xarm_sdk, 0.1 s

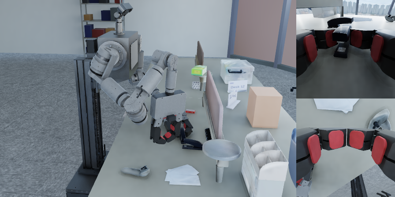R 395 -426 132, -8 9 -99, -79 -61 1, 1. L 485 -112 27, 33 -91 -23, -94 -33 -4, 3. Base. Head -7 49. Camera 490 -1763 868, -13 93 -34, 99 13 0
right.set_servo_cartesian([394.6, -425.9, 131.5, 179.4, 6.7, -52.5])
right.set_gripper_position(8)
left.set_servo_cartesian([484.8, -111.6, 27.0, -169.8, -76.7, -80.4])
left.set_gripper_position(24)
base.move(0.0, 0.0, 0.0)
head.move(-6.9, 49.3)

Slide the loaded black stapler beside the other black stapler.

right.set_servo_cartesian([394.5, -425.9, 131.4, 179.4, 6.7, -52.5])
right.set_gripper_position(0)
left.set_servo_cartesian([507.8, -120.3, 27.0, -169.1, -77.1, -79.5])
left.set_gripper_position(0)
head.move(-6.9, 49.2)
